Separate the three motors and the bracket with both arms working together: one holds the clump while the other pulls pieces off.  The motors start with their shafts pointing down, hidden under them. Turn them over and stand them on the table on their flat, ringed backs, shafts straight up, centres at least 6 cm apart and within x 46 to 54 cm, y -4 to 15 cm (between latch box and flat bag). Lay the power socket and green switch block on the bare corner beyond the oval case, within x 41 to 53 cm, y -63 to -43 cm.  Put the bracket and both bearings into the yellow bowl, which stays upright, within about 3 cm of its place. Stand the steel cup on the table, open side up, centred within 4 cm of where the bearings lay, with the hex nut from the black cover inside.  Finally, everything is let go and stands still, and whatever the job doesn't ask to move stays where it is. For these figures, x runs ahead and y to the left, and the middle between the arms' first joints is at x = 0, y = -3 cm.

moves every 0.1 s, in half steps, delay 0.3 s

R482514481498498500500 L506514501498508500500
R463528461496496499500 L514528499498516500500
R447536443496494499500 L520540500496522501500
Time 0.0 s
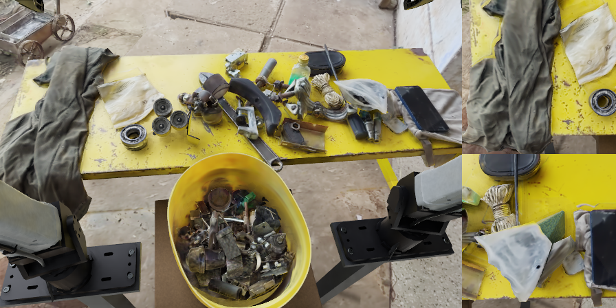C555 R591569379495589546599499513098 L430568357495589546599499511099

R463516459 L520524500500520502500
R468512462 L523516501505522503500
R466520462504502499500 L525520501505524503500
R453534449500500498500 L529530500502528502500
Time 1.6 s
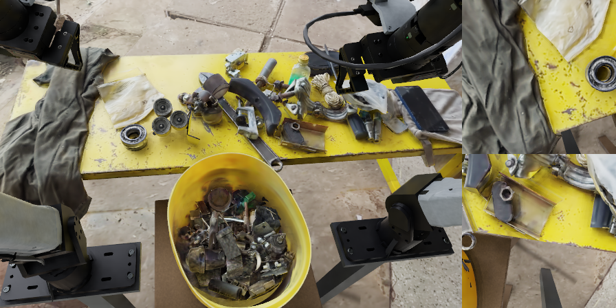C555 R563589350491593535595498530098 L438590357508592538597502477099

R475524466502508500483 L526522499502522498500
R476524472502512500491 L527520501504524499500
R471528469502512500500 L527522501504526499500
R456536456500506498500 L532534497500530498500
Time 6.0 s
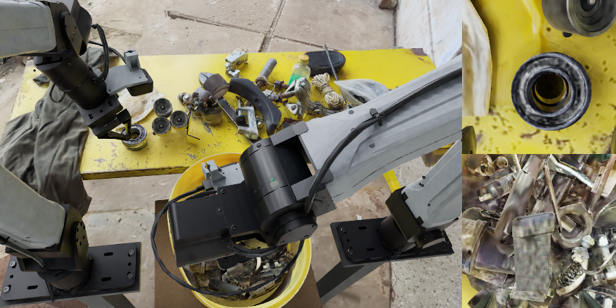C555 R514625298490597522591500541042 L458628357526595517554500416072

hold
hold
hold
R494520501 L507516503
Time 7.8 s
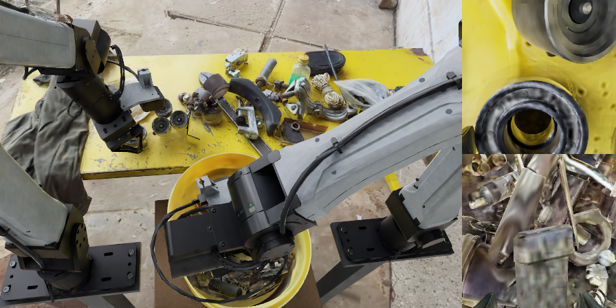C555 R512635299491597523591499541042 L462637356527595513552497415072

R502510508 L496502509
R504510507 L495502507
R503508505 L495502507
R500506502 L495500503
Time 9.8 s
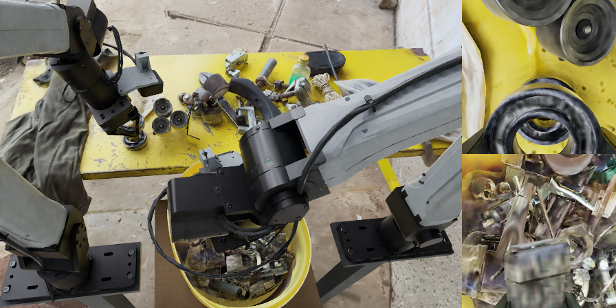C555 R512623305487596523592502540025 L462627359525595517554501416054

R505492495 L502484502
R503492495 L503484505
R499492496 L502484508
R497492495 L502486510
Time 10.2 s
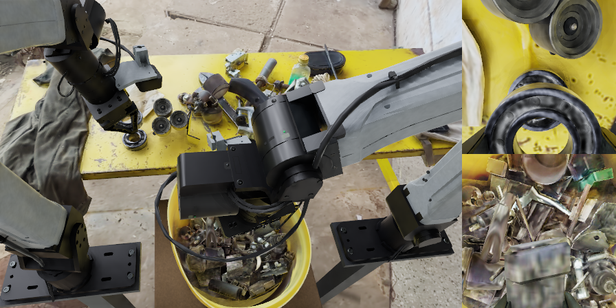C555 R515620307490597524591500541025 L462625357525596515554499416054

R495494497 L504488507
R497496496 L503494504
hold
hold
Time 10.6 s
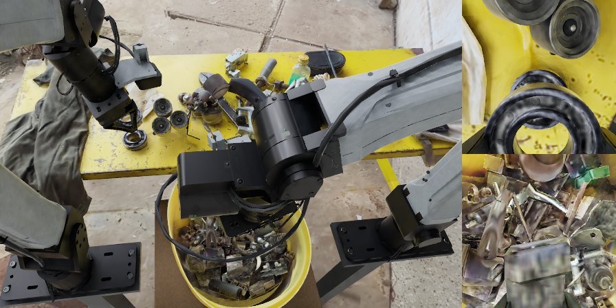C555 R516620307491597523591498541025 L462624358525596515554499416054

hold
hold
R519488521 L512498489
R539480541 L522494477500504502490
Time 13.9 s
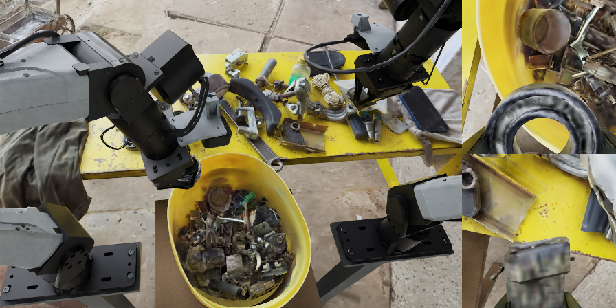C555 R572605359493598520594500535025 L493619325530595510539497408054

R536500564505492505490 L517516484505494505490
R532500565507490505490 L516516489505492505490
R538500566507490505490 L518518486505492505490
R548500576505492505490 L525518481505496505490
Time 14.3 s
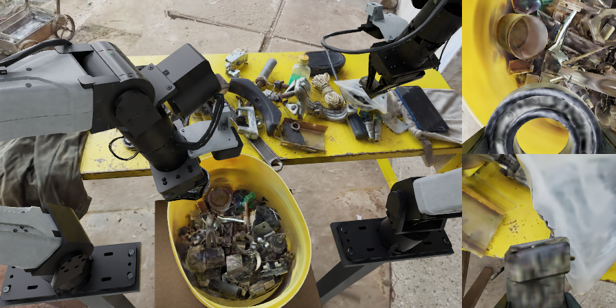C555 R580605367492598519593500536025 L496619320530595509537497407054

R540502563505494505490 L518518490505494505490
R537504562505494505490 L521518492505492505490
R542502563505494505490 L525514491507492505490
R554502575505496505490 L531514483507496503490
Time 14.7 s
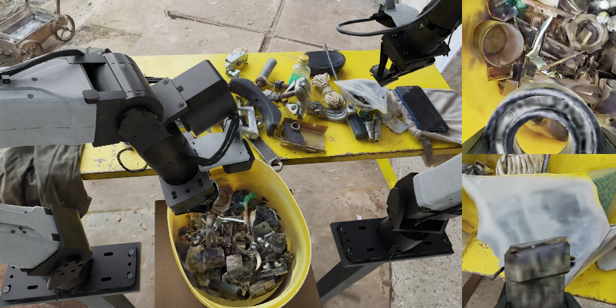C555 R587604376492598519593500537025 L500619315530595508535496407054

R543506560505496505490 L525510493509494502490
R540510557503494505490 L530506496508494500490
R543510559503494505490 L535504493510494500490
R556512572503496505490 L542502487510496500490
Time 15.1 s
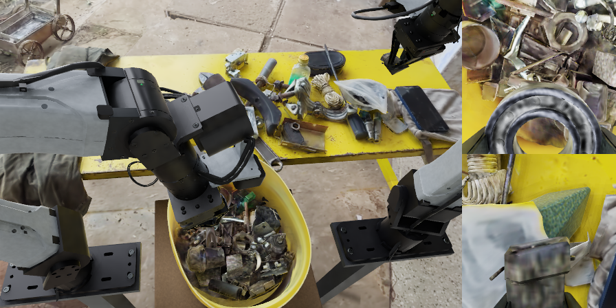C555 R595604385492598520593500537025 L503621310528596506534496406054

R544514552503498505490 L534502495510494498490
R541520549501498506490 L534502497510492498490
R542522553501496506490 L538502494510492498490
R553526569501498506490 L544502485510496498490
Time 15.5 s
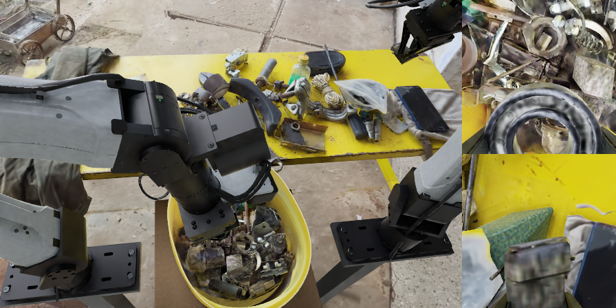C555 R603605394492597521592500538025 L507622305527596505532496405054

R541526549501498506490 L536502495510496498490
R540534543499498506490 L534504497510494498490
R540536547500498508490 L536506495510494498490
R554540562502498508490 L542508487510496498490
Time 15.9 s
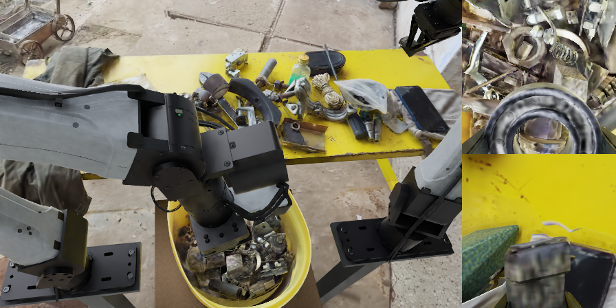C555 R611606402492597522592499538025 L511622300527596505531496405054

R540540547501500506490 L536508495509496496490
R537546541499500506490 L533512499509494496490
R540546545501498506490 L533516499509494496490
R551550561503498505490 L536522495510496498490
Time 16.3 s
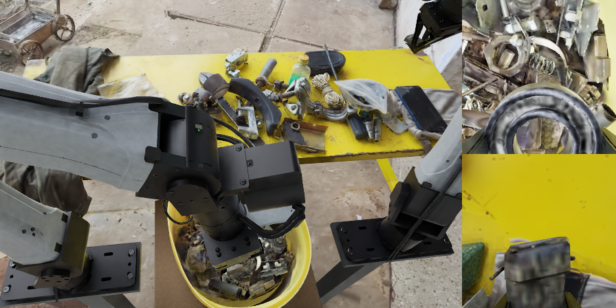C555 R618610410491597522592500538025 L515622296526596504529496404054

R542548544499500506490 L531518500510496498490
R541556539499500506490 L529524502511494496490
R539558541500500508490 L527532505511494494490
R544562546500500508490 L527540503511494496490
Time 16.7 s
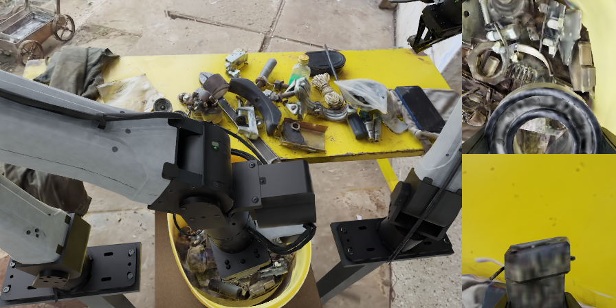C555 R624614417492597522592499539025 L518624294526596504529496404054

R534556534500500508490 L518540507510494498490
R517560513498500509490 L510544510510494500490
R504558501498498509490 L506542511510494500490
R500560502500498508490 L504542511510494500490
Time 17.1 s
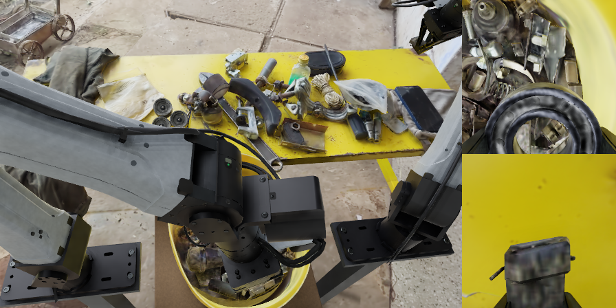C555 R632622425492597523592499538025 L522627291528596504529496404054

R501564504499500506490 L502540512511496502490
R503560505499500506490 L502534512511496502490
R504554507501500506490 L502532512511496502490
R503552505501500506490 L500532512511496502490
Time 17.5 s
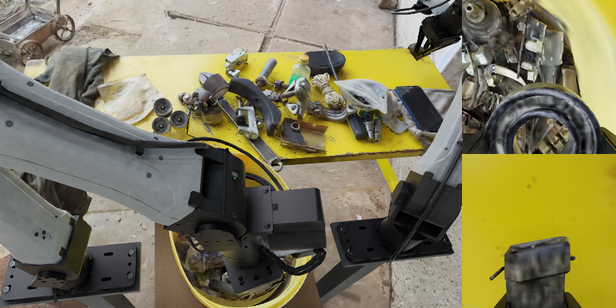C555 R633626425491597522592500539025 L523631291528596504529495405054

R502554502499500506490 L499532513511496502490
R502554502499500506490 L497532513511496502490
R503552504499502506490 L497532513511496502490
R502548502500502508490 L495528513511496502490
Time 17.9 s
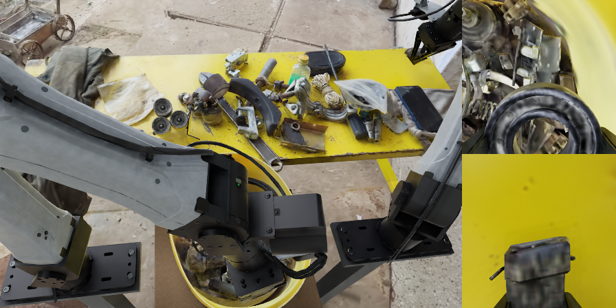C555 R633630426491597522592499539025 L524632290529596504529495404054

R500544500498502509490 L495526513511496502490
R500540498498502509490 L495522513511496502490
R500538498498502509490 L495522513511494504490
R500536498498502509490 L495522515511494504490
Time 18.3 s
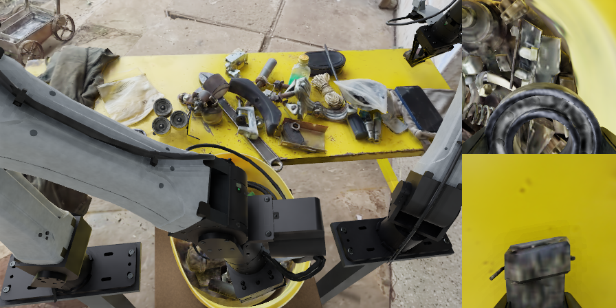C555 R634632426492597522592499539025 L524634290529596504529495404054

R500536498498502509490 L495522515511496504490
R499532496497502507490 L495518513509496502490
R499522496 L496510509506498501490
R500506500 L499502506
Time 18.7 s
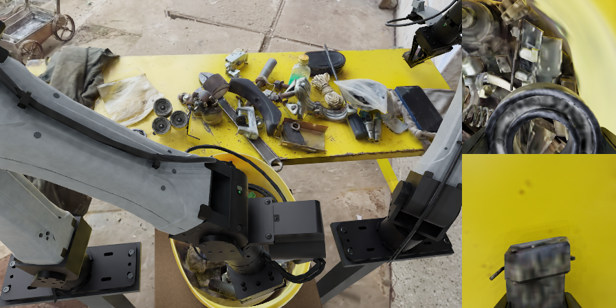C555 R634634426491597522592500539025 L524635290529596506530497405054

hold
hold
hold
hold
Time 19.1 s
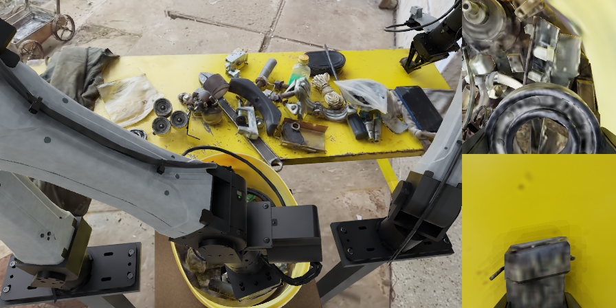C555 R634637426488597521592503538025 L523637292528596509531500405054

R500500500500500500520 L498502498500500502514
R500498500500500500520 L500500498500500500512
R500498500500500500517 L500500498500500500511
hold
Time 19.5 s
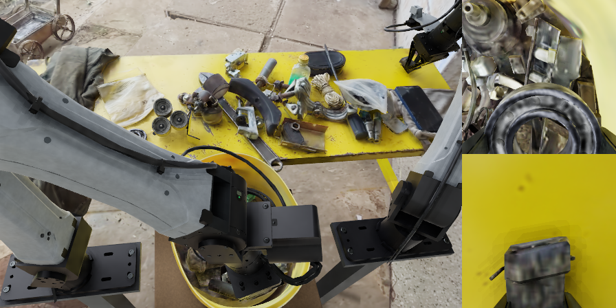C555 R634637426488597522592503538026 L524637292528595509531500405055

hold
hold
R496458480500498500500 L498474498
R490418461 L498446500
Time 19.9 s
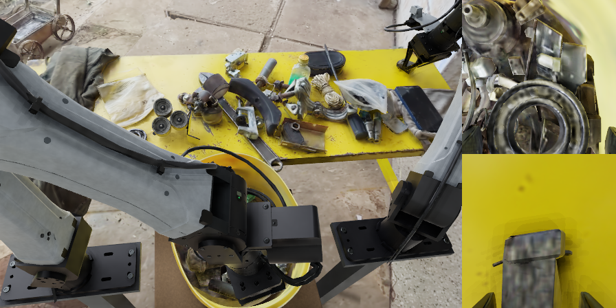C555 R633637426488597522592503538043 L524637292529595510531500405066

R469404449501486496500 L496432503
R451394443504474491500 L499426506
R440400445506466489500 L489436508
R434420446505462487500 L477454515
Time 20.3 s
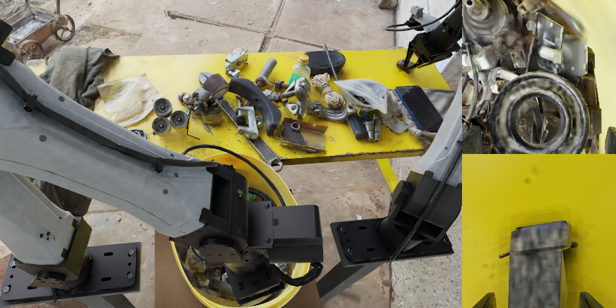C555 R633636424487597520592504538043 L523634292527596510531501405066

R426436448501460487500 L472462522499498504500
R425444446501458485500 L471466528
R453454463503470487500 L482472520
R455456458503470487500 L478476521498502500500
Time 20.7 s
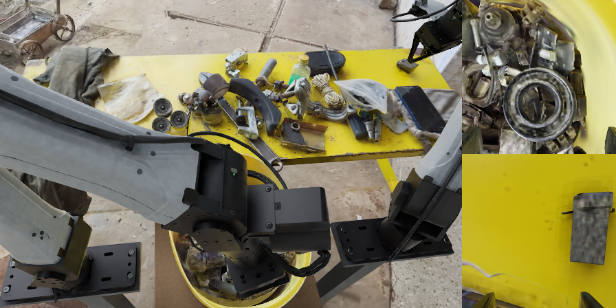C555 R625623416487597521587501550043 L522627292529595510532500405066

R449458453503468485500 L473482526498502498500
R437456442503464483500 L464482534498500498500
R428456439505460483500 L456490536498500500500
R430460439505460485500 L452498533
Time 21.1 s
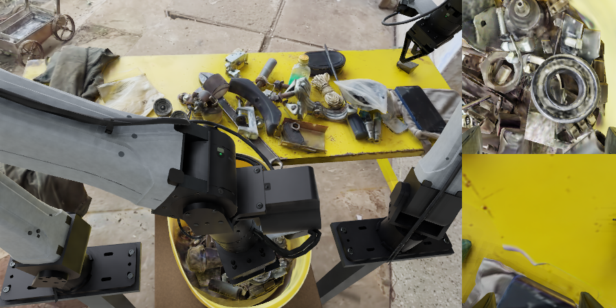C555 R616618410487597519578498563043 L519624296527596511535501406066

R436468438505460485500 L450502533496502503500
R438476437505462483500 L451500531
R438482435505462483500 L453500530496504503500
R438484437505462483500 L455498530496504503500
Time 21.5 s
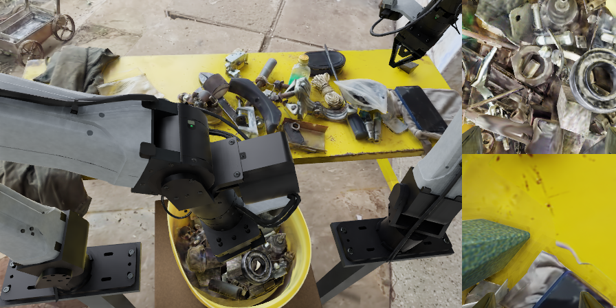C555 R604614401489598517565494576043 L514622303528595513538501408066

R460484457505472487500 L467500517496506503500
R461486459507472486500 L466500515496506501500
R455488452505470487500 L465500518496506501500
R442490438505466485500 L457500527
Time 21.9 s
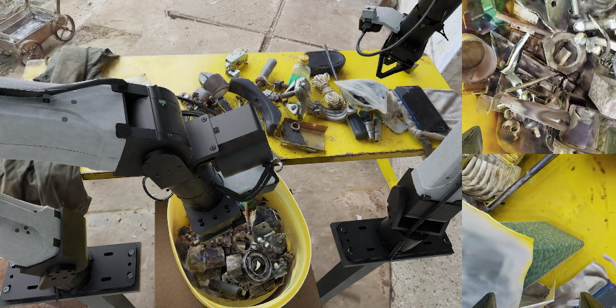C555 R592613390490599514549492587043 L507622310527595514541501409066

R458486456506472489500 L469500517496504501500
R462488455506474489500 L468500515496506501500
R459490449505472487500 L467500517496506501500
R446494436503468485500 L459500527
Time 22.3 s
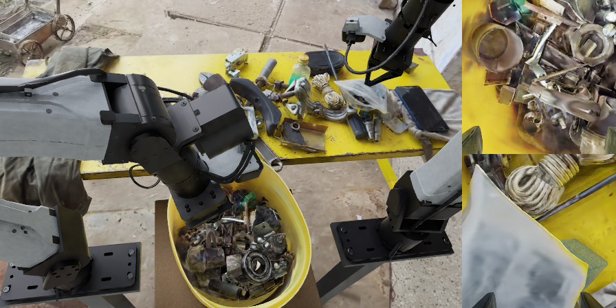C555 R583612384492599515535489593043 L502622315527595515544502410066

R459490451504474489500 L468500515496506499500
R466490452504476489500 L470500512496508499500
R462494447503476487500 L468500515496508499500
R449496433503470485500 L462500524496504499500
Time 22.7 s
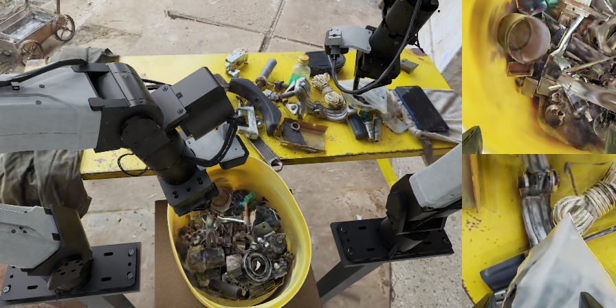C555 R574612377493599515519487597043 L497622320526595516546502411066

R462494447501478487500 L472500512496506499500
R469494449501482487500 L473500510495508497500
R467496448501480487500 L472500512495508497500
R454498434503474485500 L464498522495504497500
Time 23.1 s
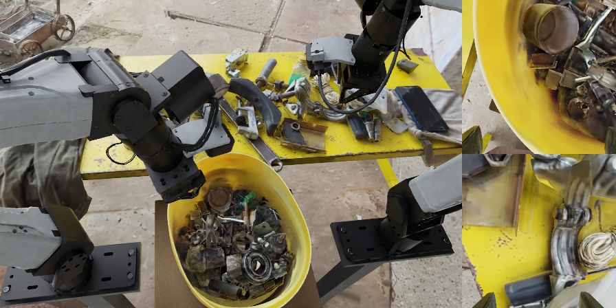C555 R565611369494599515503485599043 L492623325525595516548502412066

R469496447504480489500 L476498511495508497500
R473498450504482489500 L478498511495508497500
R471502451504482489500 L477498515495508497500
R457504440503474487500 L468498525495506497500
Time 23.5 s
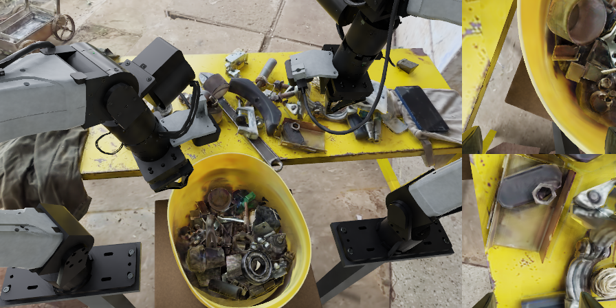C555 R556612362496599514487485598043 L487623329525596516550502413066

R472502453504482489500 L481496516497508496500
R475506456504484489500 L483492518499508494500
R470512455503482487500 L483488524498508492500
R456518446503474485500 L474488534498504492500
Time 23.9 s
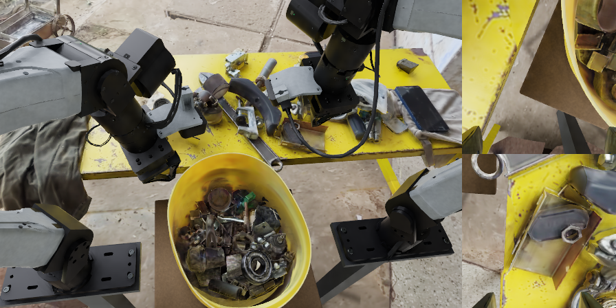C555 R549612355497599515475485596043 L482624333523596516551502414066

R471516459503482487500 L487486525500506492500
R470514465506482489481 L489484525500508492500
R462512465508480490480 L486484530502508491500
R448516454508474490489 L475486538500504492500
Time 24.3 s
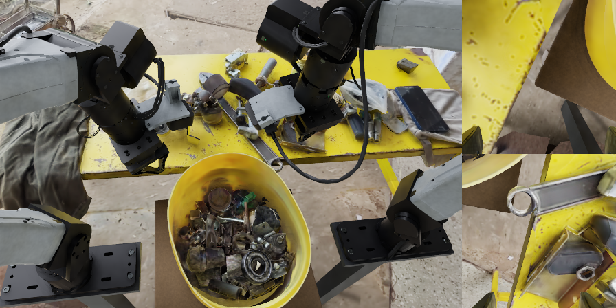C555 R540614345500599514460487591043 L476625337522596515553501415066

R459508468507480494500 L485486528502506491500
R456508474507480496500 L488486529502508491500
R449510472509478496500 L485486534502506491500
R441516463509472494500 L478486541502504491500
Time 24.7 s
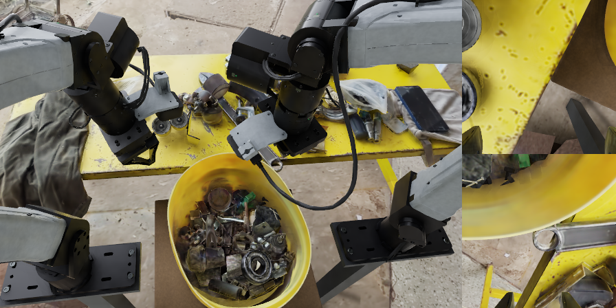C555 R534618337504599513447491584024 L471625342522596514554500416066

R450540467507476496500 L474492542504504491500
R466556485506486501500 L476496542504506491500
R479564496507494503500 L478498541504506491500
R490566500506496501500 L486500540507508493500
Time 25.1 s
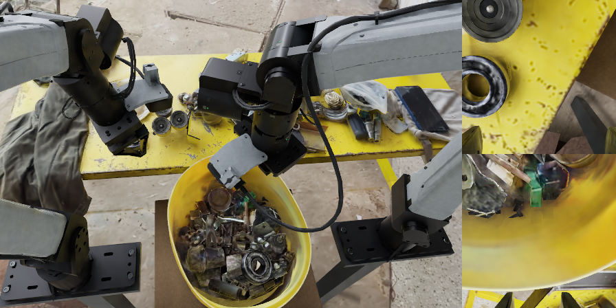C555 R526622331507599515436493576024 L466625346522597514556499417066

R490558502507498503500 L493500534509508492500
R491546504507498505500 L497498527508508490500
R493536506507498505500 L499498525506506491500
R495530505507498503500 L500498520504506491500
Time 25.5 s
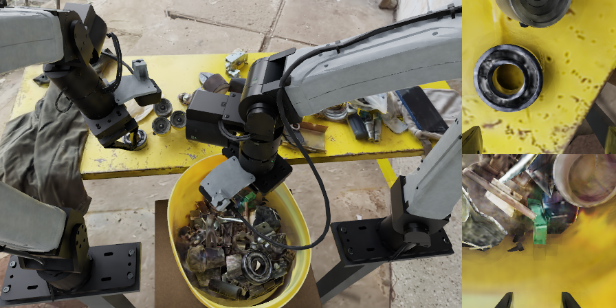C555 R523633329507599514433494574024 L461628351522597513556499417066

R497524505507498503500 L502496518504506491500
R501522504506498501500 L502494518504506491500
R503520504506498499500 L502492518506504491500
R505520503506498499500 L502494518504504491500
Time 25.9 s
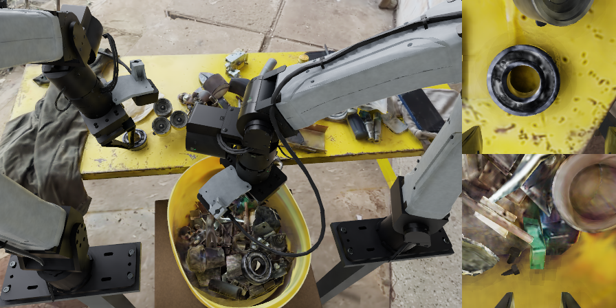C555 R522639329505599515433492574024 L459630353522597514555499417066

R507520503506498499500 L504494518504504491500
R507516503506498499500 L505492515504504491500
R505508503505498497500 L505488515504504491500
R505504503505498497500 L507486513506504491500
